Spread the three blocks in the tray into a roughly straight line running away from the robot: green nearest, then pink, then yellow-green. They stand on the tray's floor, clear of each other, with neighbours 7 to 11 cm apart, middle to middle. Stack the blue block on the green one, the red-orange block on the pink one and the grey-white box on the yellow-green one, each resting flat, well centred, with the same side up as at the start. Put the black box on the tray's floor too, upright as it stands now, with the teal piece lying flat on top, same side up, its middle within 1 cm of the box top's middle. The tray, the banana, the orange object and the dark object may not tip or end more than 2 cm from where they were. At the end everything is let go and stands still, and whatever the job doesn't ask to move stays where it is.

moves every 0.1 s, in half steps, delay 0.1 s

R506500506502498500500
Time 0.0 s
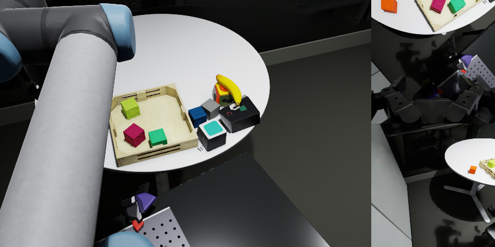C549 R435626365499600499597501475085

R511500513502496498500
R536500540502490498500
R557502561500484498500
R588502594500476500500
R603502609500470500500
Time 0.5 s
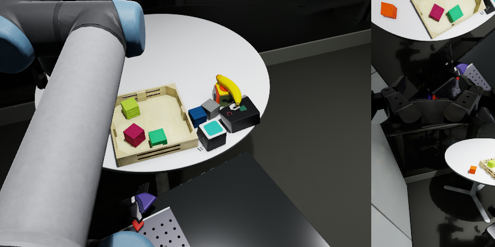C549 R444626375500600500599500484085

R614502622500466500500
R614502622498466500500
R614502622498468500500
R614502620500468500500
R599504605500472500500
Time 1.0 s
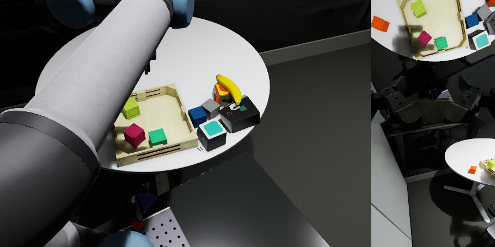C549 R469626403500600500599500510085

R586504590500474500500
R553510557498484500500
R534516534500490500500
R512514509
R506508502
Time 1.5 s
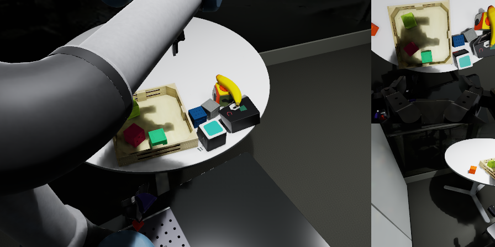C549 R481627416500600501597500522085

R500504498
R500504498
R500504498
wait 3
R492508500498494500500
R482516499498488500500
R444546495498460500485
R410572494500436500485
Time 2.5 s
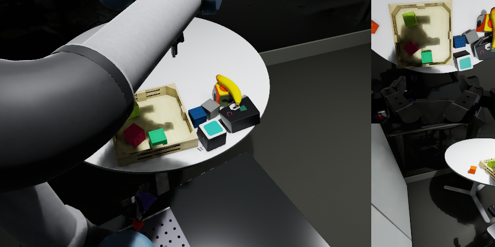C549 R478630416500600500595500530084

R384602492500416500485
R382614494500414500500
R412624494500438500500
R444622495500460500500
R478624497500486500500
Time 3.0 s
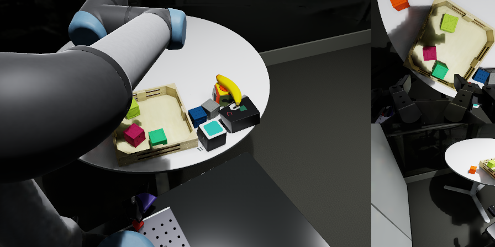C549 R457656414500600500566500575070

R488622499500492500500
R496624500
R496622500
R496610500
R496600500
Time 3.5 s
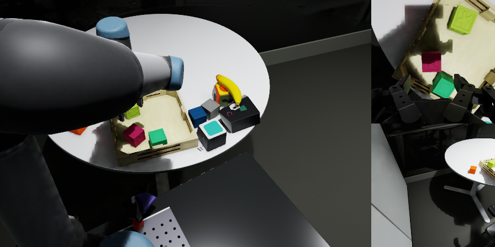C549 R456683414500600500564500577070

R496564500
R496538498
R496512500
R496506500
hold
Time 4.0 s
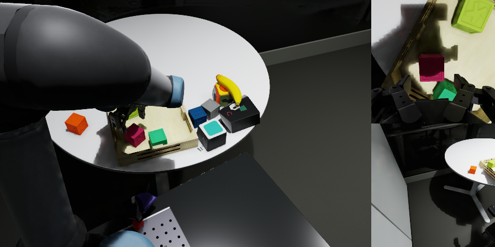C549 R456692414500600500564500577070

hold
hold
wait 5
R498514502
R496528504
R496544502
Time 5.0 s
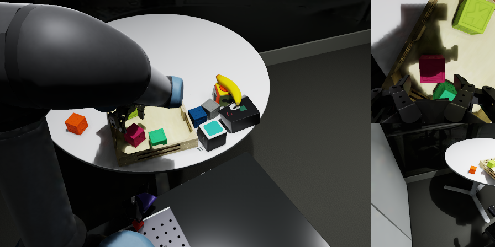C549 R455694415500600500564500577070

R496550500
R498546498
R498538498
R500524498
R500520496
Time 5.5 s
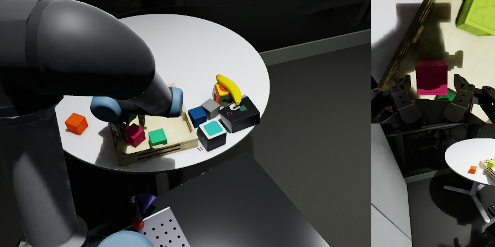C549 R455703415500600500564500577070

R500514496
R500512496
R500506498500500502460
R500500496500500502460
R500500496498500500460
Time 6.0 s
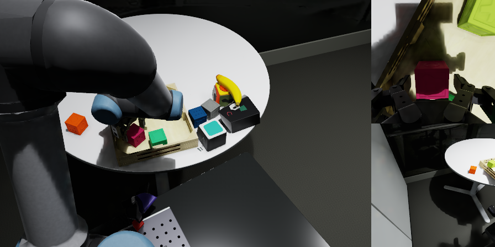C549 R455705415499600500563500577055

R502500496498500500460
R502502498498500500460
R502502498500500500460
R502502498500500500460
hold
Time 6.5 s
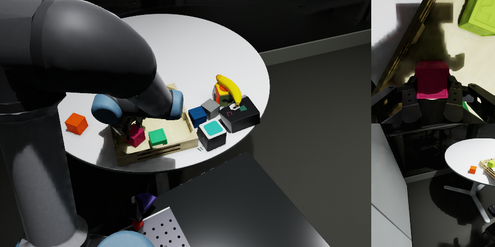C549 R455704415500600500563500577041

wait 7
R502490500500502500490
R504478502498504500490
R507466518498524500490
R510462537500542500490
R513474553502560500490
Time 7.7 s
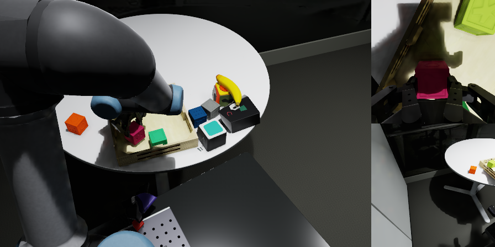C549 R455700418499600499572501569041

R515488557500564500490
R514504543500550500490
R511512527500532500490
R506512508500512500490
R504506504
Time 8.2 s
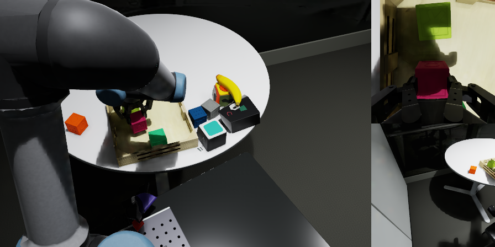C549 R457700426499600500591501542041

R504500500
R504500500
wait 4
R502512500
R502524502
R500528500
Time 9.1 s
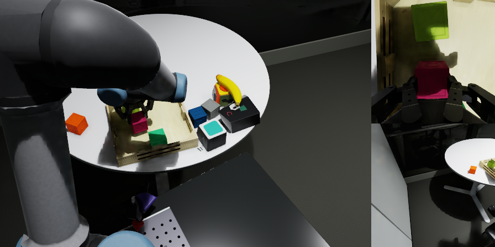C549 R457701426499600500591501542041

R500522500
R500514498
R500510498
R500506498500500500525
R500506498500500500525
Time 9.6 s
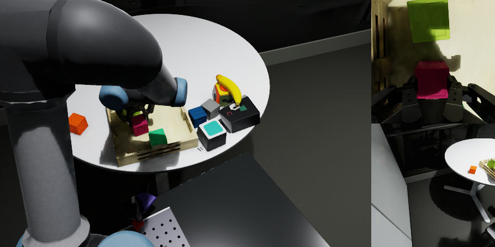C549 R458704427499600500591501542041

R500504498500500500525
R500504496500500500520
R500504496500500500509
R500504496
R500502498
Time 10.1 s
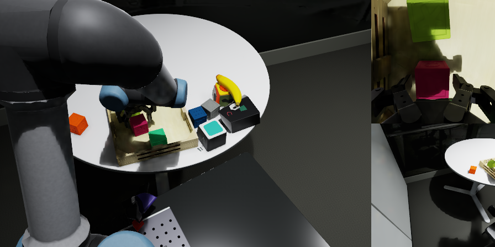C549 R458705426499600500591501542066

R500500500
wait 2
R500488500
R500474500
R508444490
R519422483500502498500
R546434458500506498500
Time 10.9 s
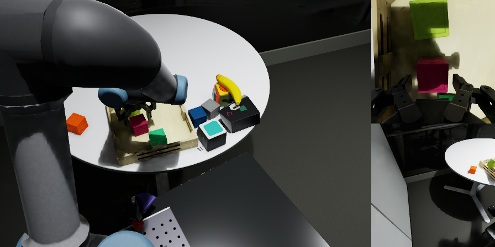C549 R459697424499600500591501541066

R567460439500508500500
R580486428500510500500
R577490432502508500500
R552496454502506500500
R531496471
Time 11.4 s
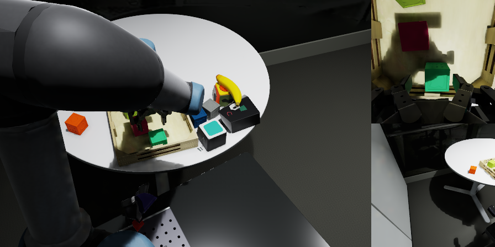C549 R474693410500600500594500535066

R510496492
R504496496
hold
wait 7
R500514502500500500507
R500530502500500498507
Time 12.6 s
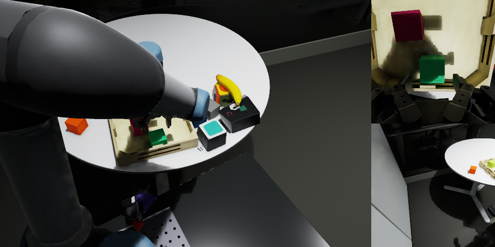C549 R476692409500600500594500535066

R498544500498500500506
R498550498
R498546498
R500540498
R500526498
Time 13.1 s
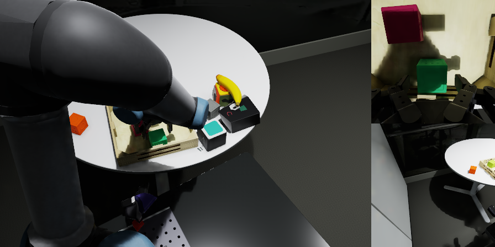C549 R475701410500600500594500535072

R500522496
R500516496
R500514496
R500508496500502500460
R500504496500502500460
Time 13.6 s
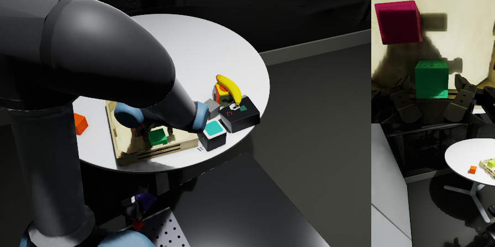C549 R475704410500600500594500535072

R500502496500502500460
R500502498498500500460
R500502498498500500460
R500502498498500500460
R500502498500502500460
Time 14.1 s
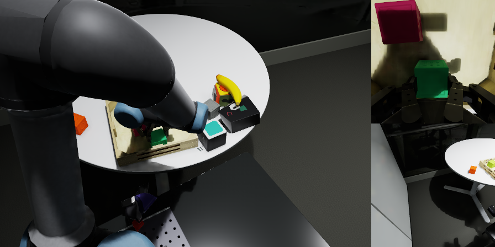C549 R475704410500600500594500535043

hold
hold
hold
hold
R500488498
R500474498
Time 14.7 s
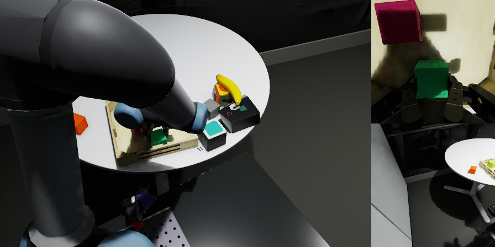C549 R475704410500600500594500534043

R498432498
R496400500500498500490
R472400495500490500490
R451428488500482500490
R451482488500484500490
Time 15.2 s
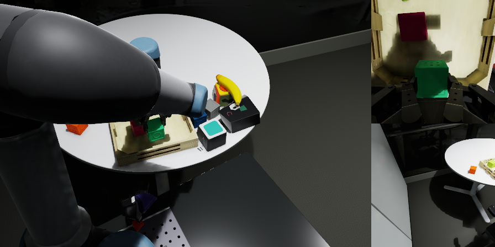C549 R471687408500600499592501539043

R466518492502490500490
R486560497
R492576498
R498564498
R498542498
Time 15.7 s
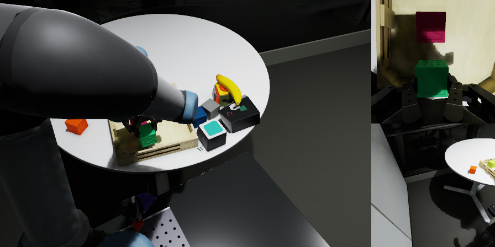C549 R467697407500600500590500543042

R500518498
R500510498
hold
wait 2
R498514500
R498526500
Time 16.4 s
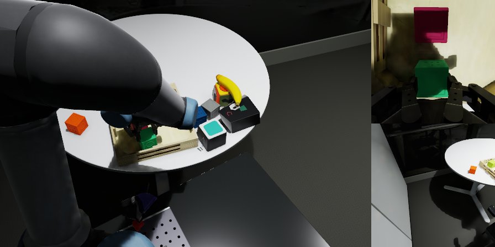C549 R467699407500600500590500543042

R498528500
R498522498
R498512500
R498510500
R500506500500498500527
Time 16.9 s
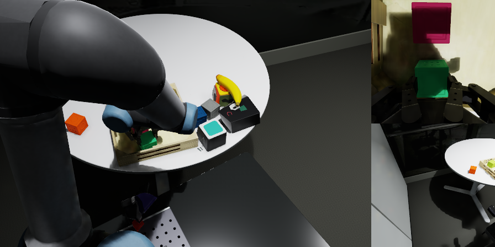C549 R467704407500600500590500543042

R500504500500498500527
R500504500500500500527
R498504498498502500521
R500502500498500500510
hold
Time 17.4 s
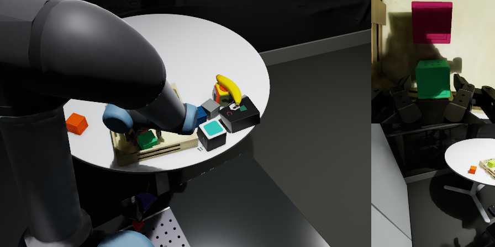C549 R467704407500600499590501544068

hold
hold
hold
R500488500
R502476500
R520444503
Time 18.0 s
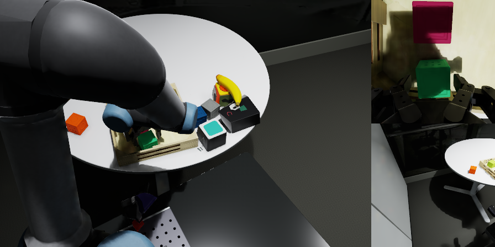C549 R467703407500600499590501544068

R536418506
R577424514502500498516
R607448517502498498516
R641478521502496500516
R649488521502496500505
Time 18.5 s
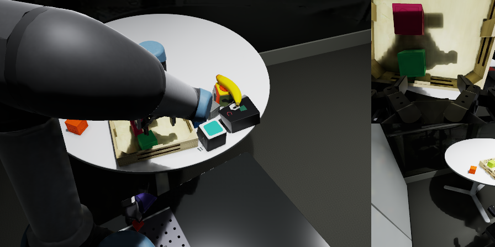C549 R484691409500600499589500545084

R655496524500496500500
R651498523
R631496518500496500500
R609498513
R568498509
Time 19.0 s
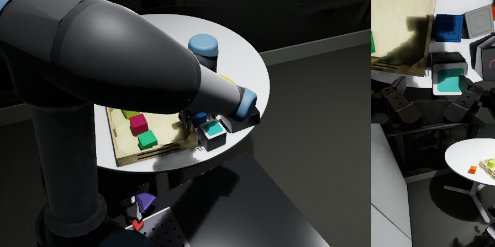C549 R515690414500600500588500547085

R540500506
R512500503
R506500500
hold
hold
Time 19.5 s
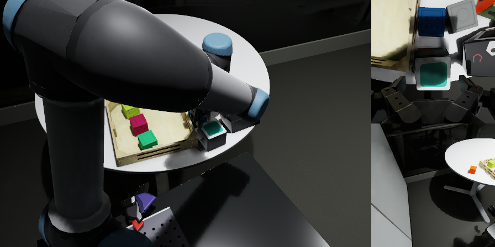C549 R520690415500600500588500547085

R502512500
R502526498500498500500
R502538498
R502542498
R502538498
R500534498
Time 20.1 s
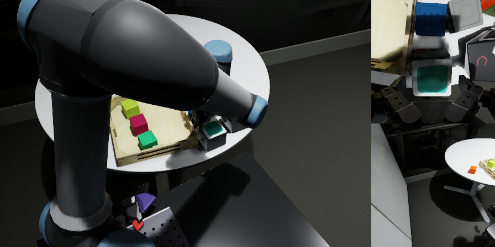C549 R521697415500600500588500548085

R498524498
R498518498
R498512498
R498510498
R498500498500500500460
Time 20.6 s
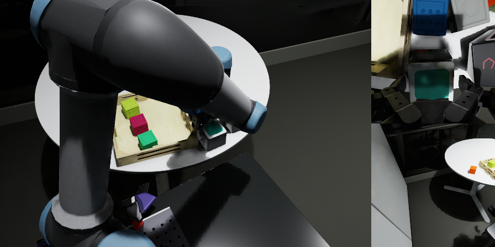C549 R521701415500600500588500548085

R498490496500500500460
R498488496500500500460
R498494498500500500460
R498498500500500500460
R500498500500500500460
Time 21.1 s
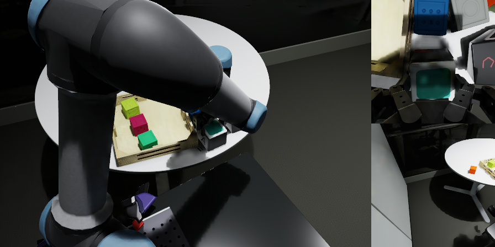C549 R521700414500600500588500548069

R500488500500500500460
R500478500
R498438500
R498406502
R484394505502502500490
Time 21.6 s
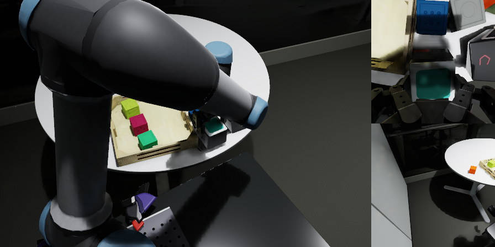C549 R520691414500600499588501548069

R470406509502504500490
R429442517500510500490
R401468523500516500490
R370492530500520500490
R362494529502522500490
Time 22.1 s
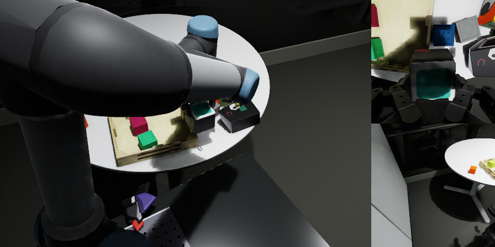C549 R505679418499600499592501540069

R379502526500518498490
R401506519500514498490
R441530511500508500490
R468550506
R490572502
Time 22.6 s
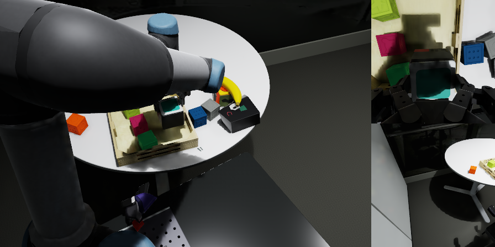C549 R485683422499600500595501531069

R494576500
R496558498
R496536500
R496512500
R496506498
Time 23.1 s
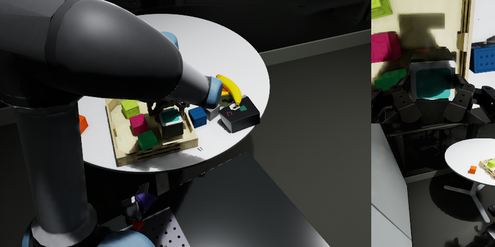C549 R485694422499600500595501531069

R496502498
R496502498
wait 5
R500510500
R500520500
R500524500
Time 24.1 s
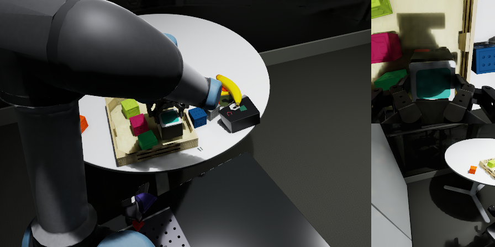C549 R485696422499600500595501531069

R500520500
R500512500
R498510500
R498506500500500500516
R498508498500500500516
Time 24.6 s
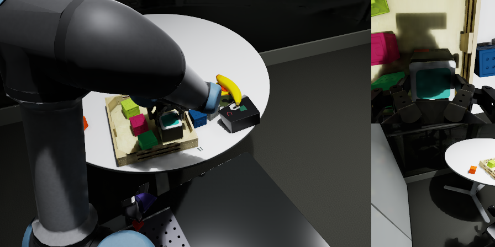C549 R485698422500600500595500531069

R500506498500500500516
R500504498500500500513
hold
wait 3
R502490500498502500500
R502478502498504500500
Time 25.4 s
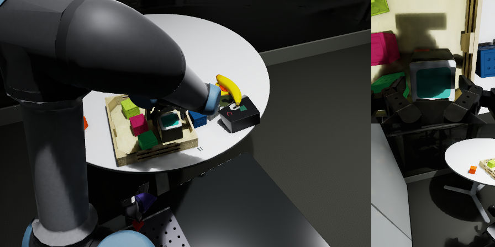C549 R485699422500600500595500530085

R514456509500522500488
R521442515502538500488
R541454524502568498488
R552474533500588498500
R566492537500606498500
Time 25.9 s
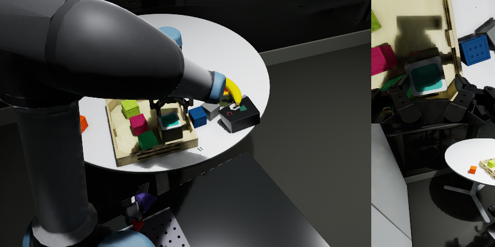C549 R490691425500600500600500494072

R568494539500612500500
R570498539502612500500
R568498539502612500500
R558504533500594500500
R549510526500578500500
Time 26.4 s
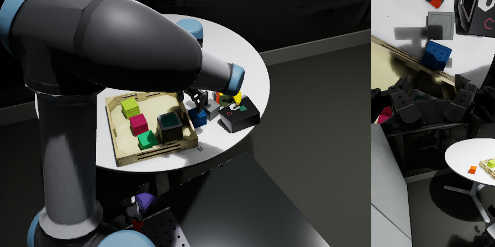C549 R505690434500600500561500420072

R531516518500546500500
R519518511500526500500
R508512504500508500500
R506504502
R504498502
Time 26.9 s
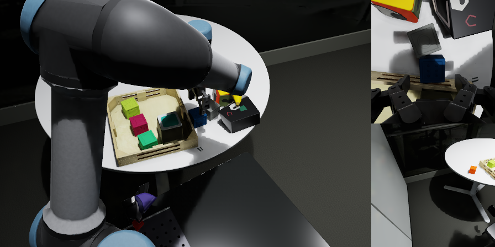C549 R508694436500600500542500409072

R504498502
R504498500
R504498500
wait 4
R502514502
R502528502
R502544502
R500548498
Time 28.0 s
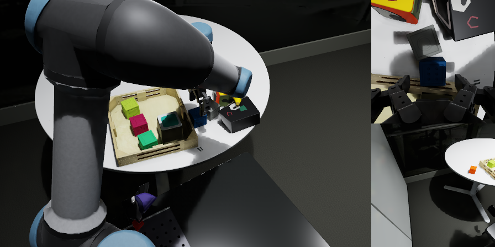C549 R509697436500600500542500409072

R500546498
R498538496
R498528496
R498522496
R498518496
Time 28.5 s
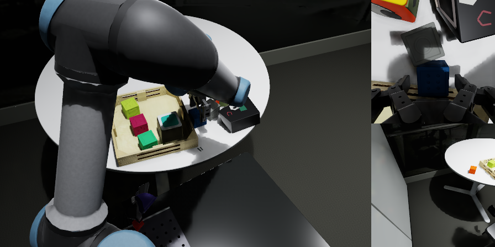C549 R509704436500600501542500409072

R498516496
R498508496500500500460
R498502498500500500460
R498502496498500500460
R498502498498500500460
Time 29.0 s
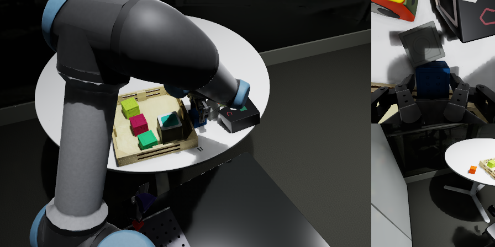C549 R509705436500600501542500409044

R498502498500500500460
R498502498500500500460
R498502498500500500460
R498502498498500500460
R498504498
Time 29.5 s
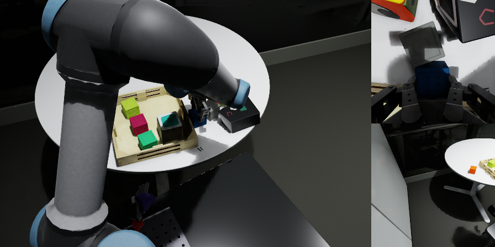C549 R509705436500600501542500409042

R498504498
R496504498
R496502498
R496502498
R496504498
R496504498
R496494498
R496482498
R496444498
R498410500
